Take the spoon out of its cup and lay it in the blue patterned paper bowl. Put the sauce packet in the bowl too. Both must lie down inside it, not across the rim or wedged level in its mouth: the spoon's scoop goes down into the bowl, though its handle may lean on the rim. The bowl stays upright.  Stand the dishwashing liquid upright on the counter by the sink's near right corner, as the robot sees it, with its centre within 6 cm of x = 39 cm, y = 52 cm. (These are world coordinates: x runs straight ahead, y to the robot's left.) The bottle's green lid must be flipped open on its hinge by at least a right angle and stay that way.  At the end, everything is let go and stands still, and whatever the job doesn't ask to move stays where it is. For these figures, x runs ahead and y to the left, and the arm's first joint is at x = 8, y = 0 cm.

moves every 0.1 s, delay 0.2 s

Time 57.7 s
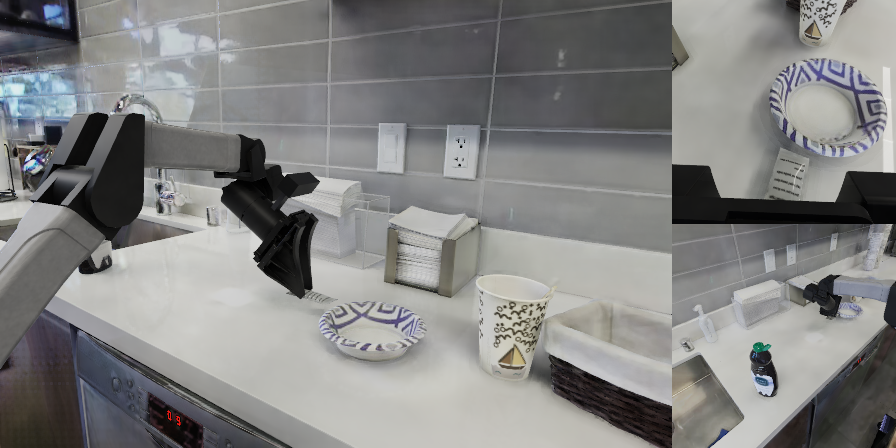C513 R492569412574561472468495405028

R503484495501501496490
R502495499
R501502500
R501504501
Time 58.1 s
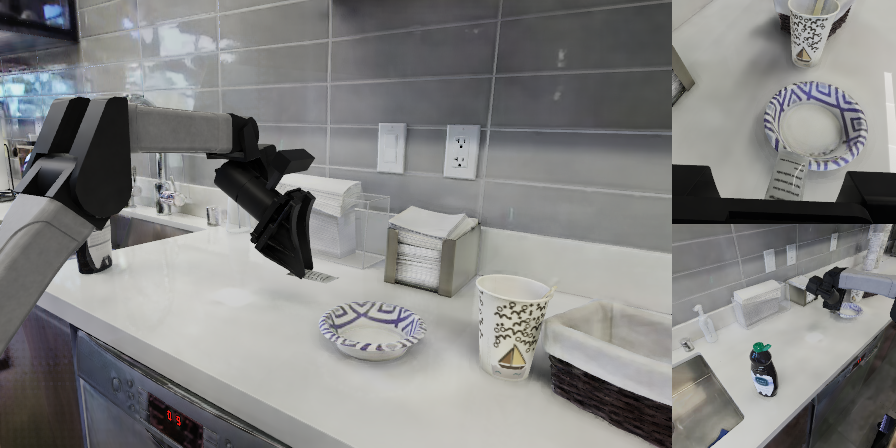C513 R493561411577557473467499406028

R501504501
R501504501
R501504501
R501504501
R500504501
R500504501
R501504501
R500504501
R516504487501500504490
R532504473502500507490
R544501462504499509490
R554489458508499509490
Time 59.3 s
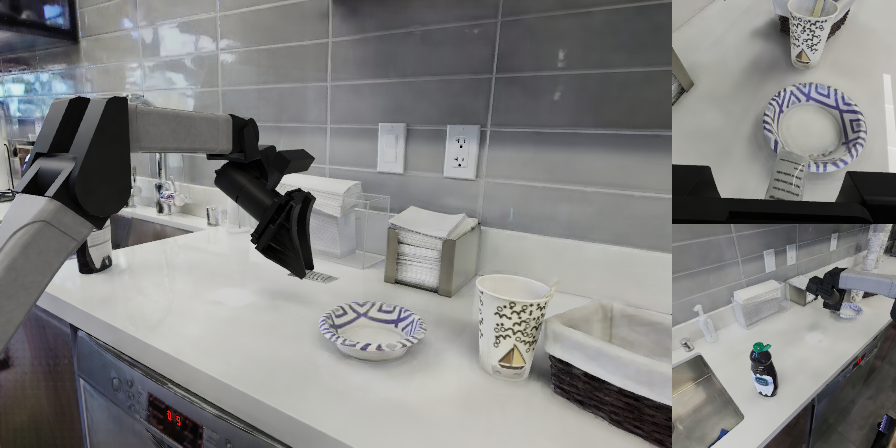C513 R495565408576559471467495406028

R546489470510498506490
R534498484511495504490
R516511498508493503490
R504518510506492502490
